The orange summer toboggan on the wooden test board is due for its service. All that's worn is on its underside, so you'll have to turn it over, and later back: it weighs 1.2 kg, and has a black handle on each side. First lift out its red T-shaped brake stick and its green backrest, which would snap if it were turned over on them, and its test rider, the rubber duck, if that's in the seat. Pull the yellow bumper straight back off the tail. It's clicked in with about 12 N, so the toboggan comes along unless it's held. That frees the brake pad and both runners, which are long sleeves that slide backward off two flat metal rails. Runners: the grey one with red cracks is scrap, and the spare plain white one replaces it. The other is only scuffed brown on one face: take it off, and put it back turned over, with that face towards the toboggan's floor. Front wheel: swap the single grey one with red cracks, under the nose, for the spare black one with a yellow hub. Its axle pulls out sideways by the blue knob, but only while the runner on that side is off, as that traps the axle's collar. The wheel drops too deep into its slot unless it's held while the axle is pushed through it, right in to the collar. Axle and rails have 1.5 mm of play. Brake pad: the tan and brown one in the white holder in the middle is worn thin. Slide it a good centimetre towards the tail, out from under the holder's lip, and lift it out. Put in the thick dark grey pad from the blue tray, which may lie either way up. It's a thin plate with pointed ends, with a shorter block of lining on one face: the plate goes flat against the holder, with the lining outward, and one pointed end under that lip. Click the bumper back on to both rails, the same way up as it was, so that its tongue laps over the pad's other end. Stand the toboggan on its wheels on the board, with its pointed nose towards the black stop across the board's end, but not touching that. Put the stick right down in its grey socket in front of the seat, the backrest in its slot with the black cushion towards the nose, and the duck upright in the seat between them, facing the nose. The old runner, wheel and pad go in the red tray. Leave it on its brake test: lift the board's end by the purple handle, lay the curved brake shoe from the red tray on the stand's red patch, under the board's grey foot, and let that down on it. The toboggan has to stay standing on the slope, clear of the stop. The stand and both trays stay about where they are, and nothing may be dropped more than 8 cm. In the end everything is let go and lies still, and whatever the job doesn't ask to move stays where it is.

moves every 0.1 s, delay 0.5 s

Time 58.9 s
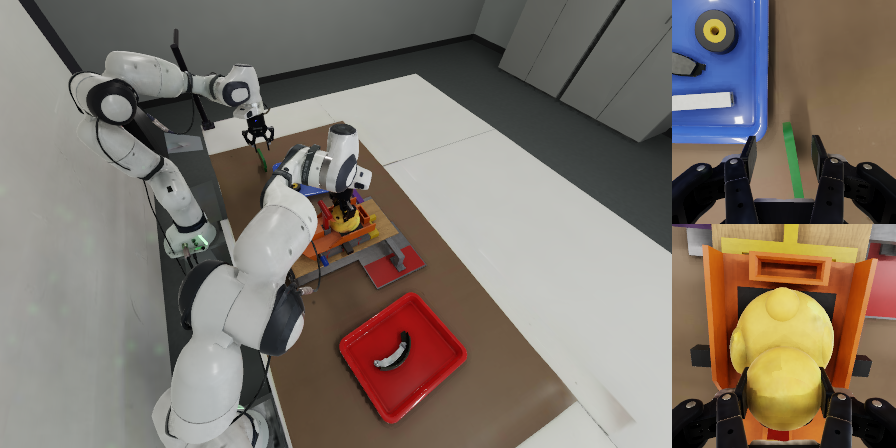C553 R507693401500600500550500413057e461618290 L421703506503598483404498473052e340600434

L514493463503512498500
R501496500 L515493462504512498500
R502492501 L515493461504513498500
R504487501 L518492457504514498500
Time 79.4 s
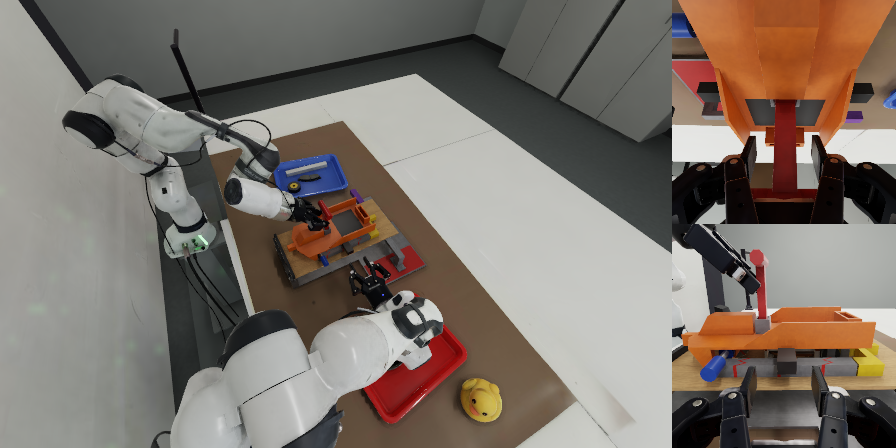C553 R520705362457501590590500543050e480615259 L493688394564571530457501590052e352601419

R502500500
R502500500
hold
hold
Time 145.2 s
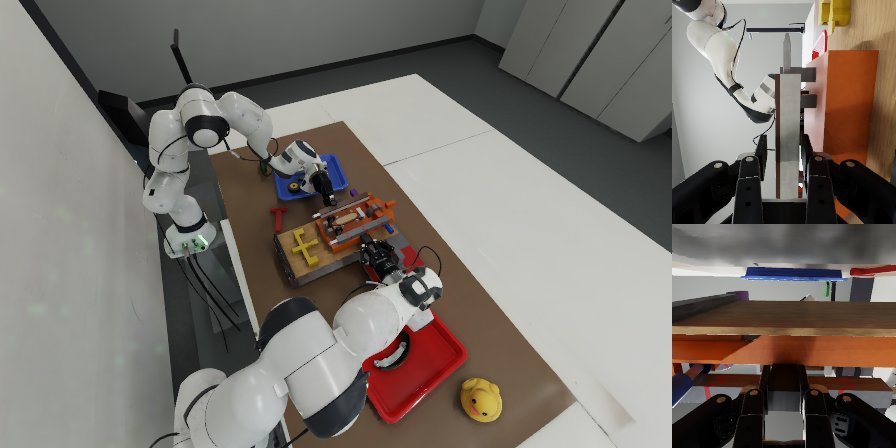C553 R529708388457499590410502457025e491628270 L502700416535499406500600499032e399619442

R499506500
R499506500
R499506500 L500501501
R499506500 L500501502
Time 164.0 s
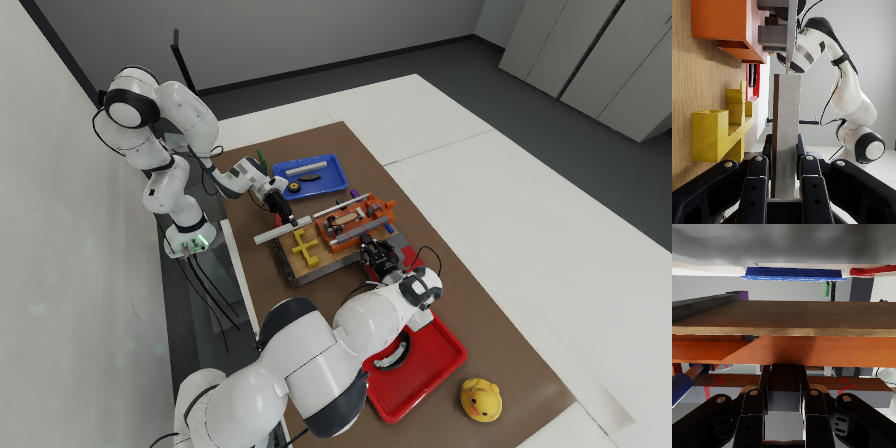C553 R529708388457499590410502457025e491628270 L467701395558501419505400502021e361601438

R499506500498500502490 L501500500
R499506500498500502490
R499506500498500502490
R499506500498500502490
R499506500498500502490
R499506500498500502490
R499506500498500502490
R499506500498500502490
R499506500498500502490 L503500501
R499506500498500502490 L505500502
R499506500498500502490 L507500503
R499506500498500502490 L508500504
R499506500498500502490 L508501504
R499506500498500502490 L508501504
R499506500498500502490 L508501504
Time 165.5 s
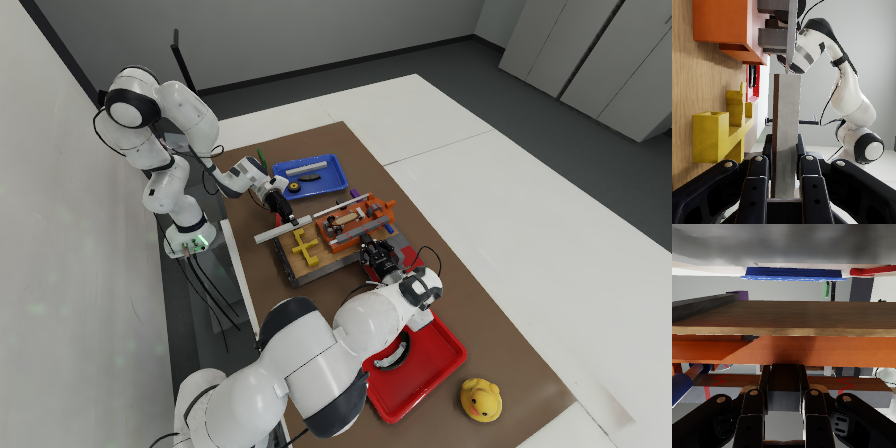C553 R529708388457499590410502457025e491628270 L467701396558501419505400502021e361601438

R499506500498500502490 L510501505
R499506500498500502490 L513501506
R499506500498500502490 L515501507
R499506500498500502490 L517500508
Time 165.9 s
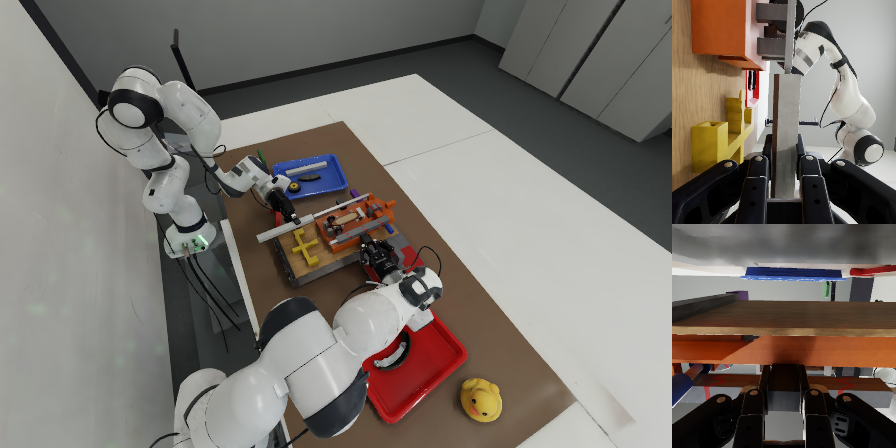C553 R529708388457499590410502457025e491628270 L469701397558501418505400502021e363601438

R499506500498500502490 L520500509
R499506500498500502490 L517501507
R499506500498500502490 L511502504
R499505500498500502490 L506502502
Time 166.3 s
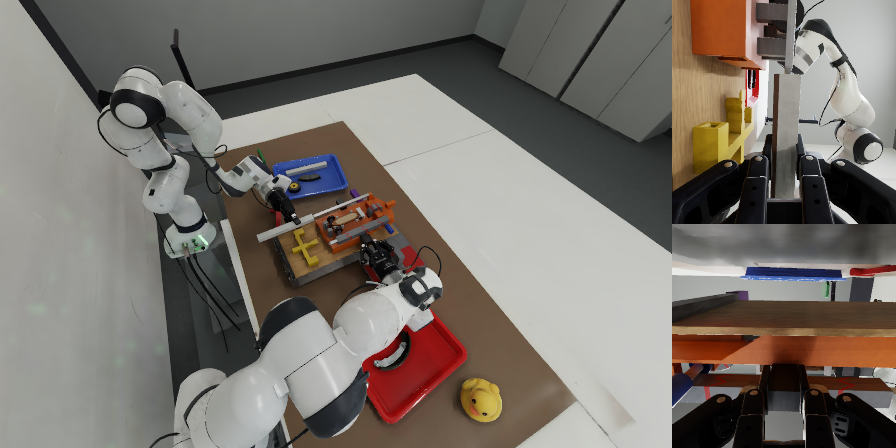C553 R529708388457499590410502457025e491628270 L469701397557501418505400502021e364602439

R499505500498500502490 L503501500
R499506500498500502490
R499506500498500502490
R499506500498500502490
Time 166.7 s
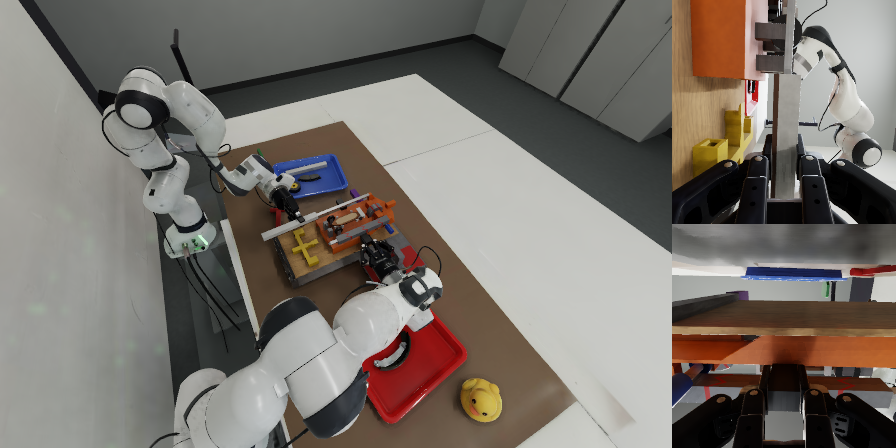C553 R529708388457499590410502457025e491628270 L473701399558501418505400502021e366602439

R499506500498500502490
R499506500498500502490
R499505500498500502490
R499506500498500502490
R499506500498500502490
R499506500498500502490
R499506500498500502490 L505501502500501500490
R499506500498500502490 L509501505500502499490
R499506500498500502490 L514501507
R499506500498500502490 L516501508500503499490
R499506500498500502490 L517501509500503499490
R499506500498500502490 L518501509500503499490
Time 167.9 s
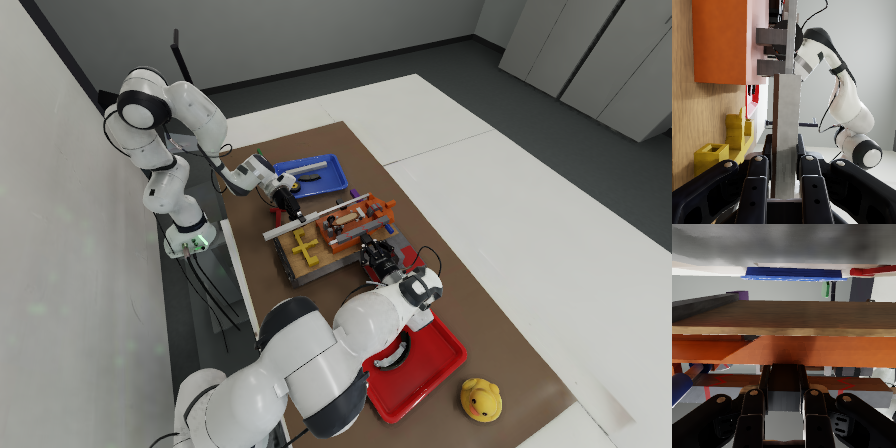C553 R529708388457499590410502457025e491628270 L474701399558501418505400502021e367603439

R499505500498500502490 L520500510
R499506500498500502490 L523500512
R498506500498500502490 L524500512
R498505501497500502490 L524500513
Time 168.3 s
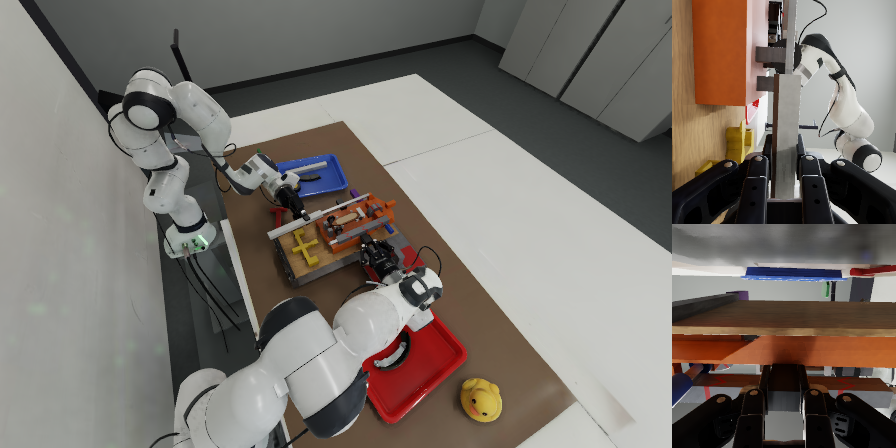C553 R529708388457499590410502457025e491628270 L478701401558501418505400502021e370603439

R498505501497500502490 L523501512
R498505501497500502490 L521501511
R498505501498500502490 L520501511
R498505501498500502490 L520501510
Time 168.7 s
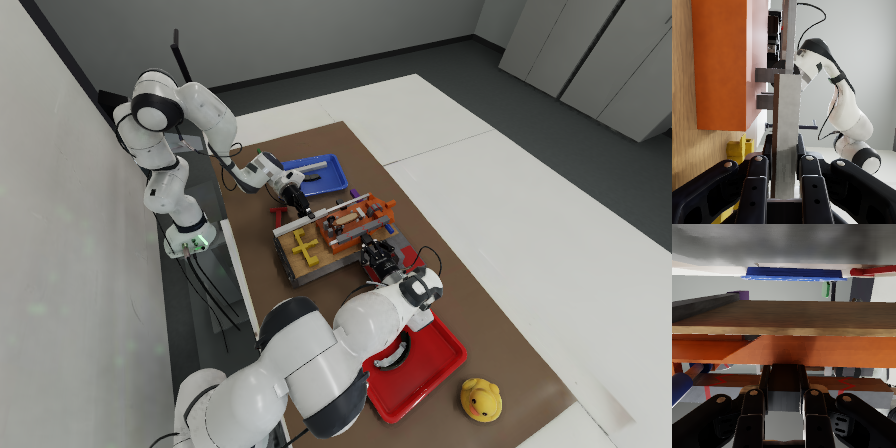C553 R529708388457499590410502457025e491628270 L483701404557501418504400502021e375605440

R498505501498500502490 L520501510
R498505501498500502490 L519501510
R498505501498500502490 L519501511
R497505501498500502490 L519501510
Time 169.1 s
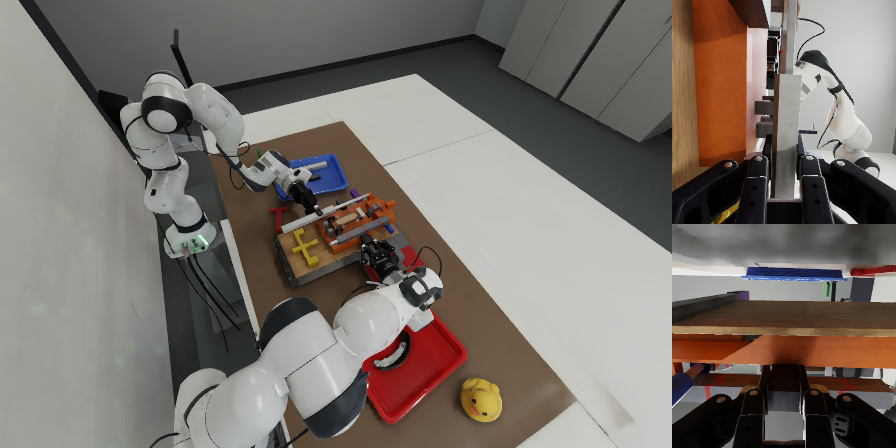C553 R529708388457499590410502457025e491628270 L490701407557501418504400502021e380607441

R497505501498500502490 L513501507
R497505501498500502490 L511501506
R497505501497500502490 L509501505
R497505501497500502490 L509501505
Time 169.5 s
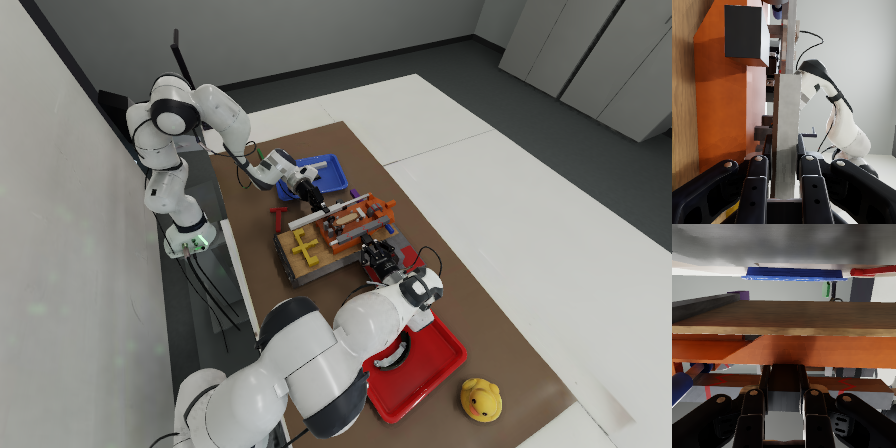C553 R529708388457499590410502457025e491628270 L496701410558501418504400502021e384609441

R497505501497500502490 L507501504
R497505501498500502490 L507501504
R497505501498500502490 L507501504
R497505501498500502490 L507501504
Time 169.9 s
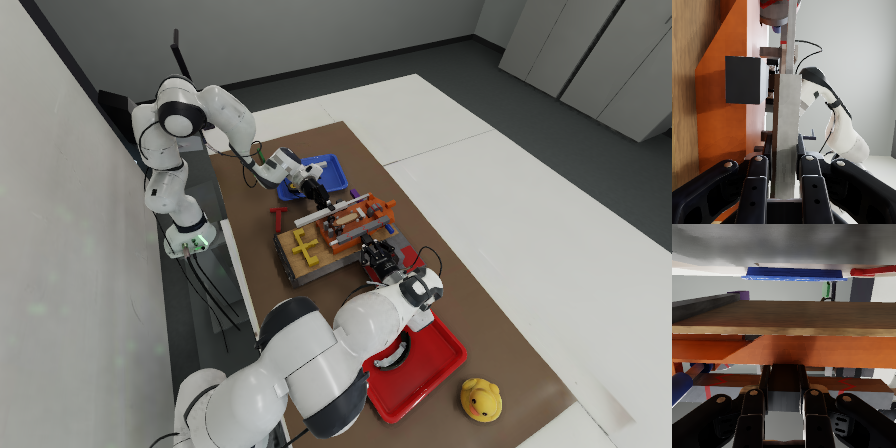C553 R529708388457499590410502457025e491628270 L501701413558500418504400502021e387611442

R497505501497500502490 L507501504
R497505501497500502490 L504501503
R497505501497500502490 L502501501
R497505501498500502490
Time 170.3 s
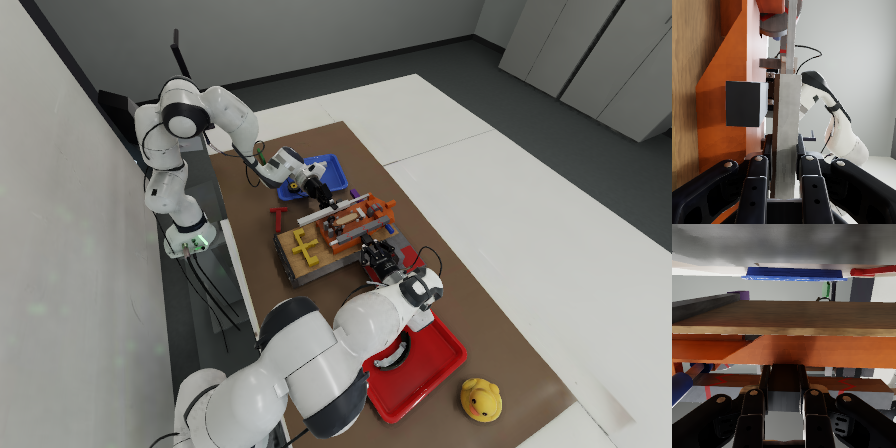C553 R529708388457499590410502457025e491628270 L504701414558500418504400503021e389612442

R497505501498500502490
R497505501497500502490 L498501499
R497505501497500502490 L498501499
R497505501498500502490 L498501499
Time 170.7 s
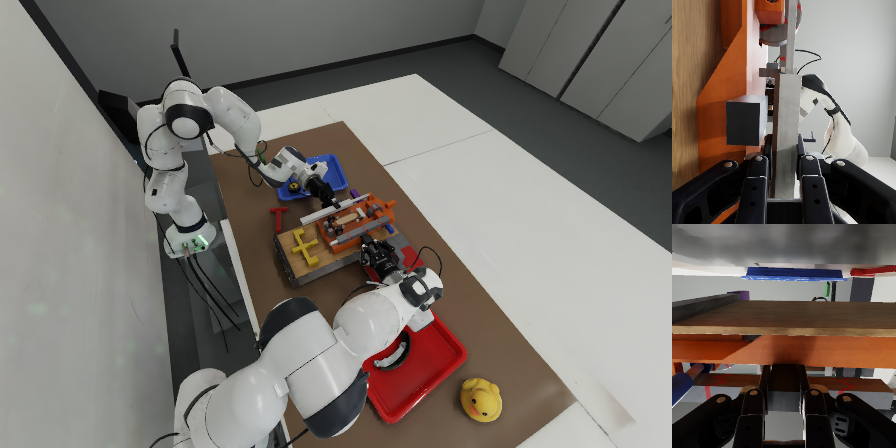C553 R529708388457499590410502457025e491628270 L506701415558500418504400503021e390613443

R497505501497500502490 L498501499
R497505501497500502490 L498501499
R497505501497500502490 L498501499
R497505501497500502490 L499501499
R497505501497500502490 L499501499
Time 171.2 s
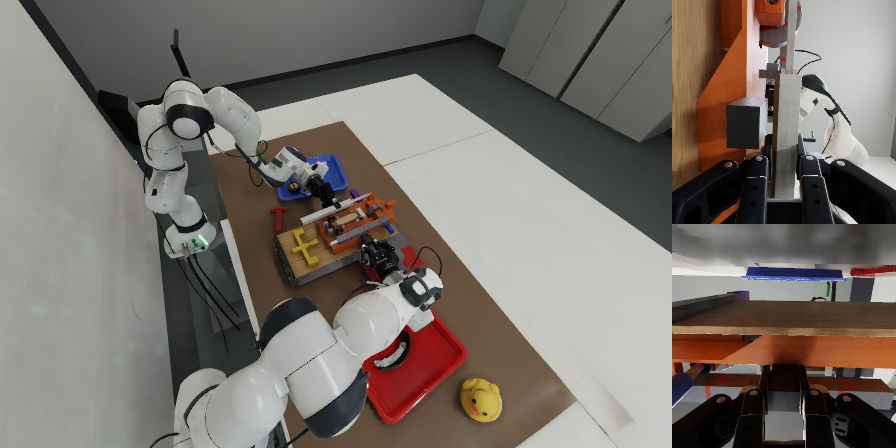C553 R529708388457499590410502457025e491628270 L506701415557500418504400503021e391613443

R497505501497500502490 L499501499
R497505501498500502490 L499501499
R497505501497500502490 L499501499
R497505501497500502490 L499501499500500500514
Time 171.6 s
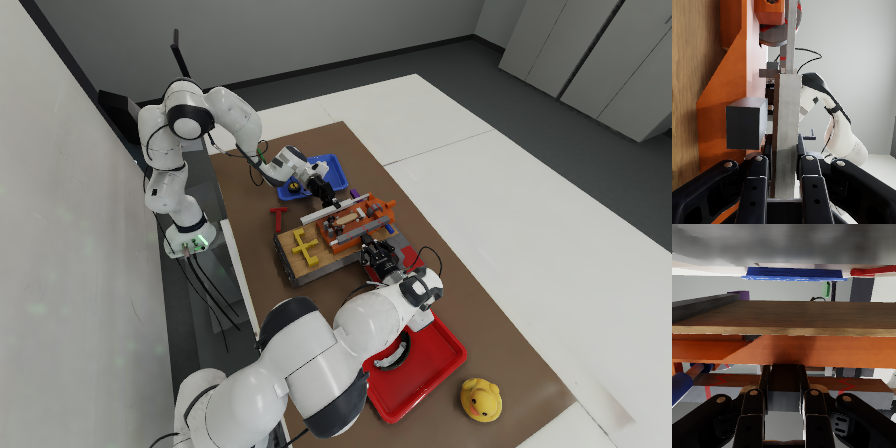C553 R529708388457499590410502457025e491628270 L506701415556500417504400503021e391613443

R497505501497500502490 L499501499500500500512
R497505501497500502490 L499501499500500500512
R497505501497500502490 L499501500500500500505
R497505501497500502490 L500500503
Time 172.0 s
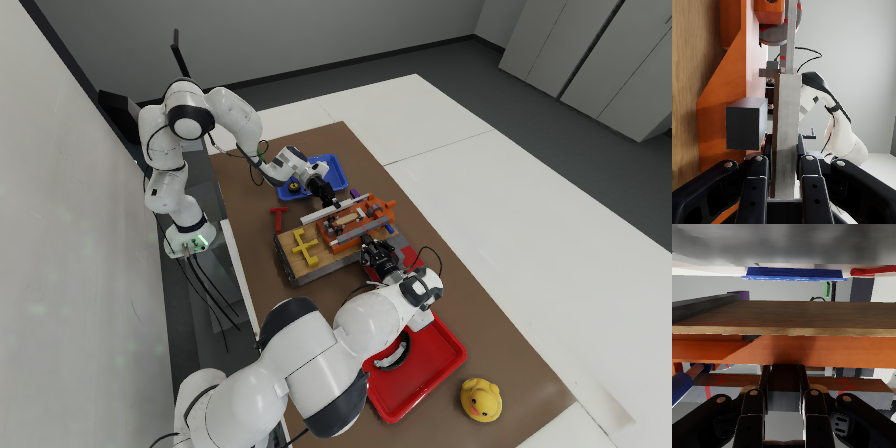C553 R529708388457499590410502457025e491628270 L506701415556500417504400502021e391613443

R497505501497500502490 L499500504
R497505501497500502490 L499500504
R497505501497500502490 L499500504
R497505501497500502490 L499500504
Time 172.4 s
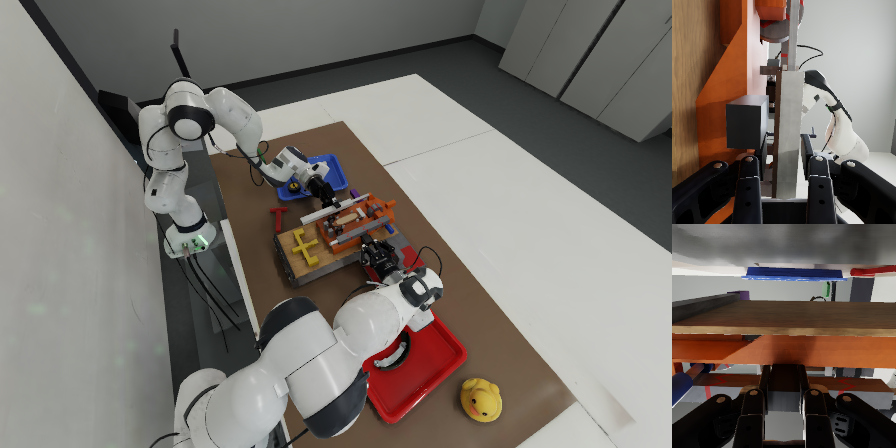C553 R529708388457499590410502457025e491628270 L506701414555500417504400502033e391613442

R497505501497500502490 L499500504
R497505501497500502490 L499500504
R497505501497500502490 L494500513
R497505501497500502490 L489500522
R497505501497500502490 L481499529
R497505501497500502490 L475499532
R497505501497500502490 L464497520499502499500
R497505501497500502490 L455495505500504498500
R497505501497500502490 L461493496500504497500
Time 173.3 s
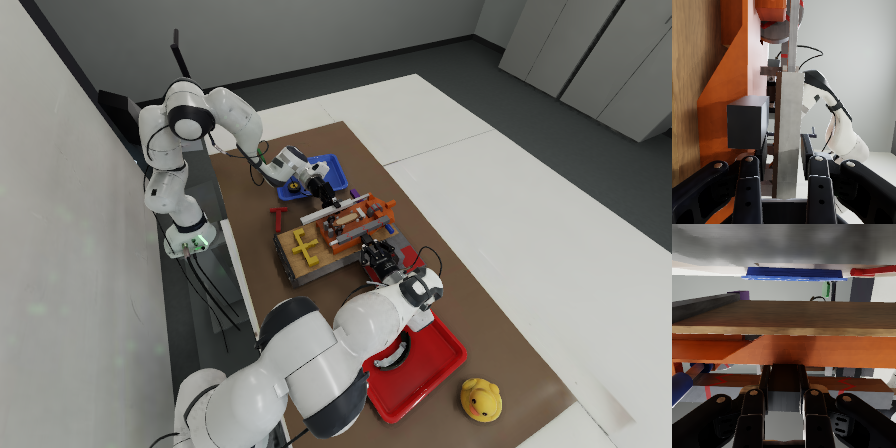C553 R529708388457499590410502457025e491628270 L505701415555501416504400502033e391613443

R497505501497500502490 L458489489500503496500
R497505501497500502490 L458486487501503496500
R497505501497500502490 L457485488501503496500
R497505501497500502490 L466485492501502496500
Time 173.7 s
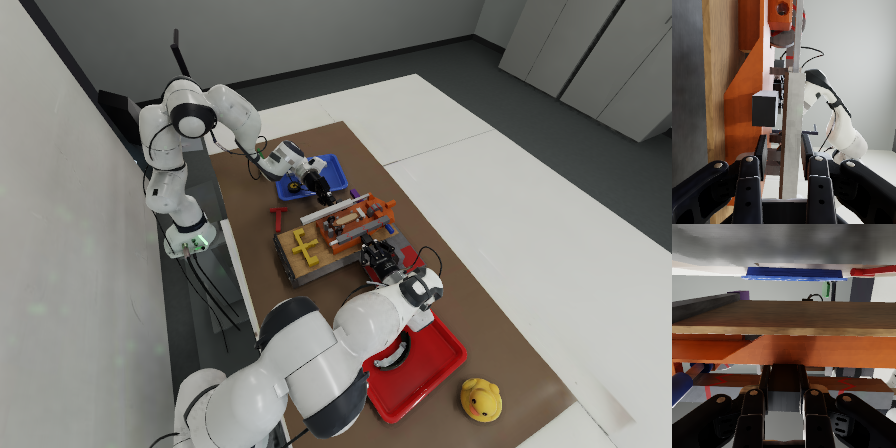C553 R529708388457499590410502457025e491628270 L498703424553502415505400501033e390613445

R497505501497500502490 L472485490500501496500
R497505501497500502490 L477486487500501496500
R497505501497500502490 L480488484500501496500
R497505501497500502490 L483489486500501496500
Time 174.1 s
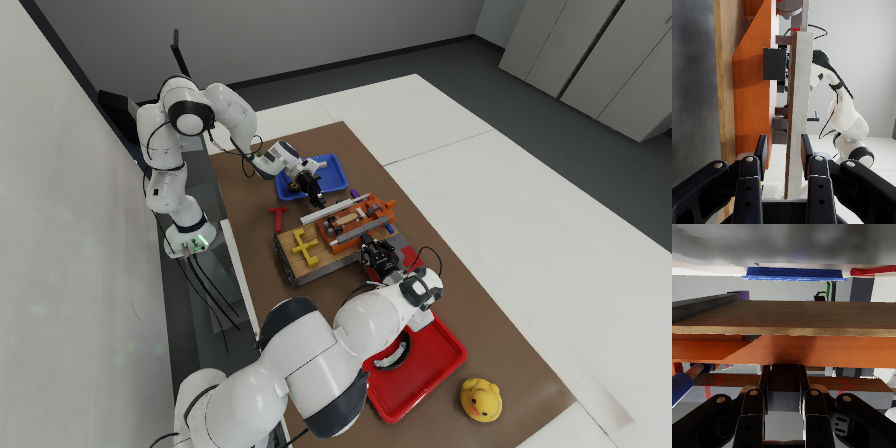C553 R529708388457499590410502457025e491628270 L488704422548502412504400500033e388612446

R497505501497500502490 L488489485501500497500
R497505501497500502490 L492489485501500497500
R497505501497500502490 L495489484501499497500
R497505501497500502490 L496490483501499497500
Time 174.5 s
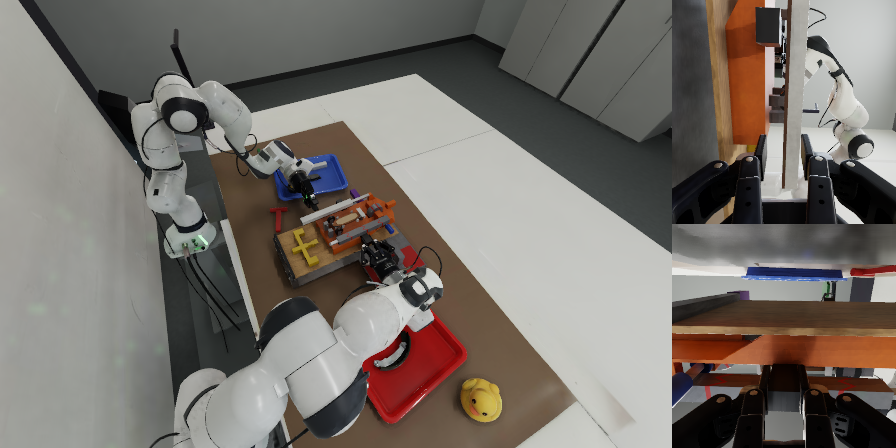C553 R529708388457499590410502457025e491628270 L484703421546501411503400500033e385610446

R497505501497500502490 L498491484501498498500
R497505501497500502490 L498491486501497498500
R497505501497500502490 L499491490501497498500
R497505501497500502490 L499490492501496498500
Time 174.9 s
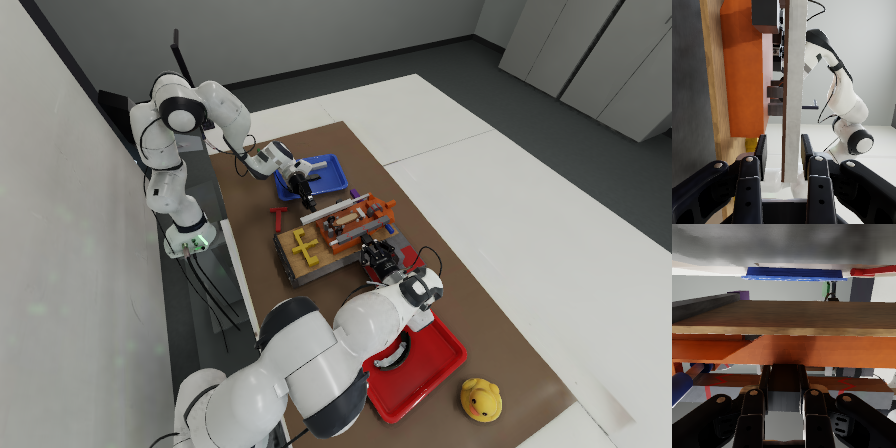C553 R529708388457499590410502457025e491628270 L482703418545500411502400501033e384610445

R497505501497500502490 L499490494501496498500
R497505501497500502490 L499490495501496498500
R497505501497500502490 L499490495500496498500
R497505501497500502490 L499491494500496498500
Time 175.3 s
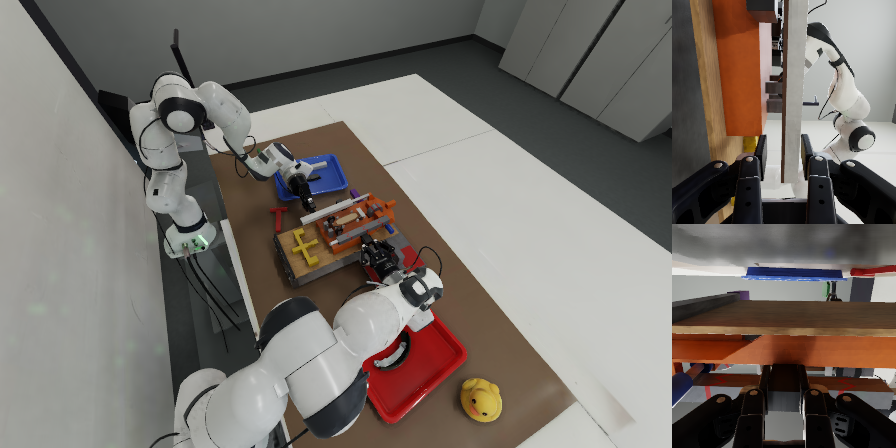C553 R529708388457499590410502457025e491628270 L482703415543500410502400500033e384609445

R497505501497500502490 L498491494500496498500
R497505501497500502490 L498491494500496498500
R497505501497500502490 L499491495500496498500
R497505501497500502490 L499491495500496498500
R497505501497500502490 L499490495500496498500
R497505501497500502490 L499490495500496498500
R497505501497500502490 L499490495500496498500
R497505501497500502490 L502490489500496498500
R497505501497500502490 L505490484500496498500
R497505501497500502490 L506492480501496498500
R497505501497500502490 L506493480501497498500
R497505501497500502490 L505494483501497498500
R497505501497500502490 L503494488500497498500
R497505501497500502490 L504495491500497498500
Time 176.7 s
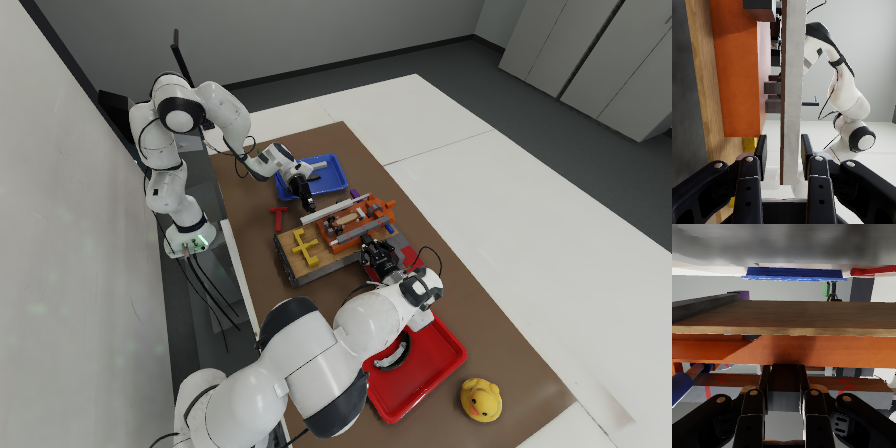C553 R529708388457499590410502457025e491628270 L482702414543500410502400500033e384609444

R497505501497500502490 L504495491500497498500
R497505501497500502490 L505495490501497499500
R497505501497500502490 L505496489501497499500
R497505501497500502490 L505495491501497499500
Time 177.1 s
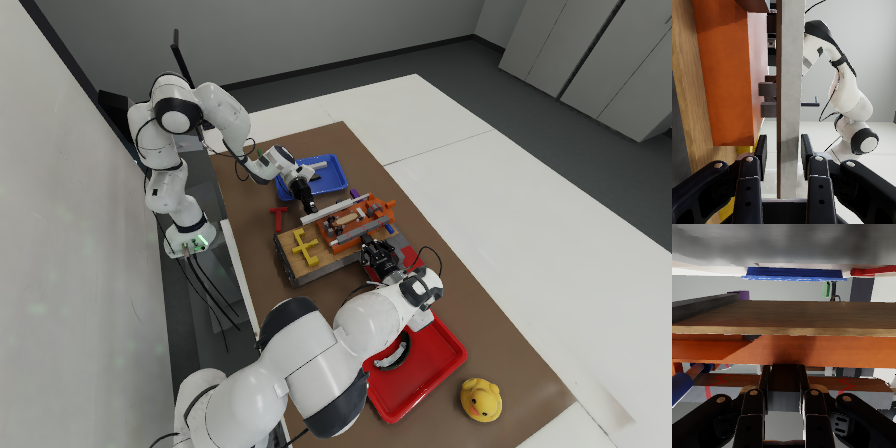C553 R529708388457499590410502457025e491628270 L484702409543500410501400500033e384609443

R497505501497500502490 L503495493500497499500
R497505501497500502490 L503496495500497499500
R497505501497500502490 L502496496500497499500
R497505501497500502490 L502496497500497499500
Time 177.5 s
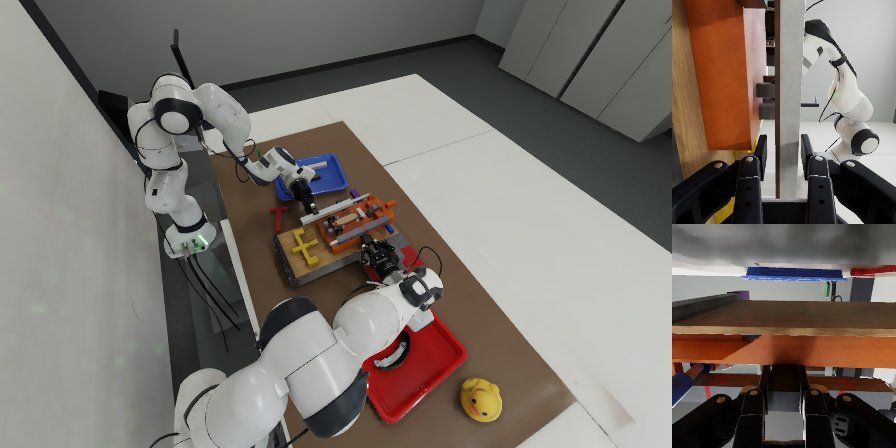C553 R529708388457499590410502457025e491628270 L485702407544500410501400500033e384609443

R497505501497500502490 L502496498500497499500
R497505501497500502490 L502496498500497499500
R497505501497500502490 L502496497500497499500
R497505501497500502490 L500497497
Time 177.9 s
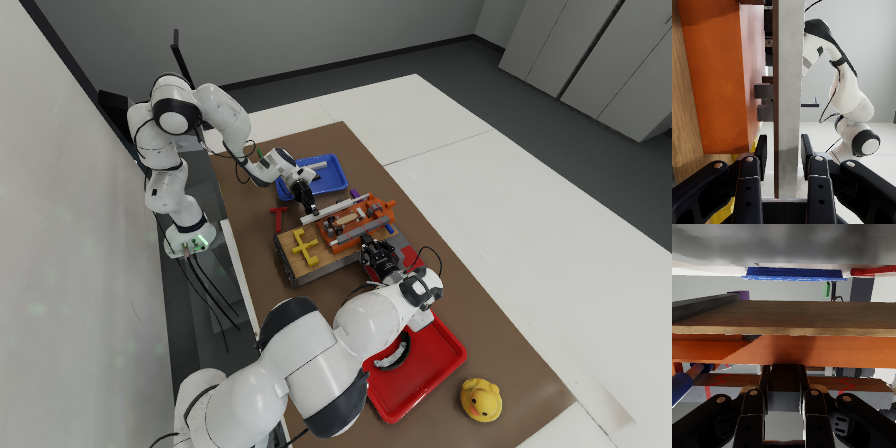C553 R529708388457499590410502457025e491628270 L485701406544500410501400500033e384609442

R497505501497500502490 L498497497
R497505501497500502490 L498497499
R497505501497500502490 L498497499
R497505501497500502490 L498496499
R497505501497500502490 L498496499
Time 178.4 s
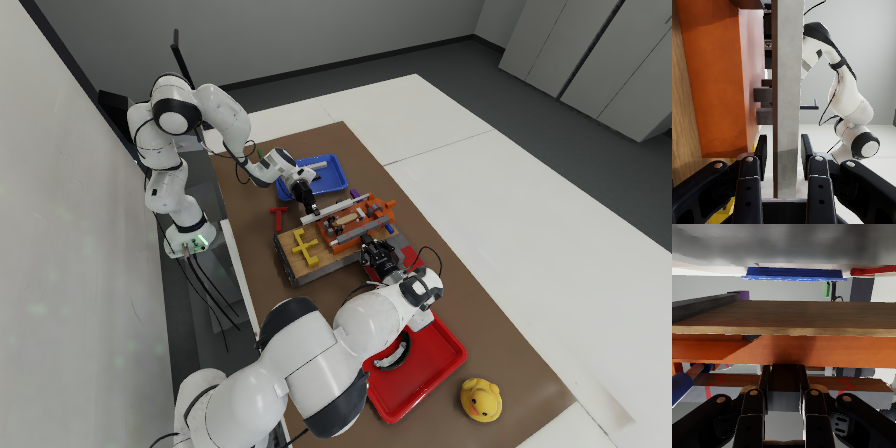C553 R529708388457499590410502457025e491628270 L486701406545500411501400501033e384609442

R497505501497500502490 L498497499
R497505501497500502490 L498497499
R497505501497500502490 L498497499
R497505501497500502490 L498497499
R497505501497500502490 L498497499
R497505501497500502490 L498497499
R497505501497500502490 L498497499
R497505501497500502490 L499498500
R497505501497500502490
R497505501497500502490
R497505501497500502490
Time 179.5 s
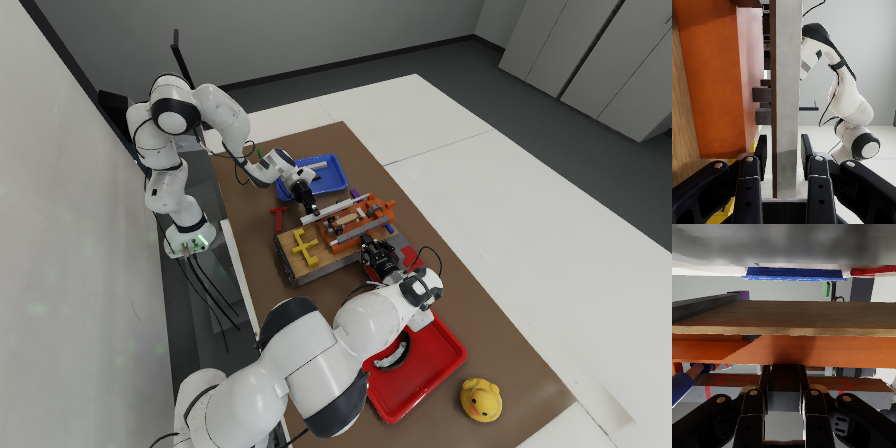C553 R529708388457499590410502457025e491628270 L486701405546500411500400500033e383608442

R497505501497500502490
R497505501497500502490
R497505501497500502490
R497505501497500502490
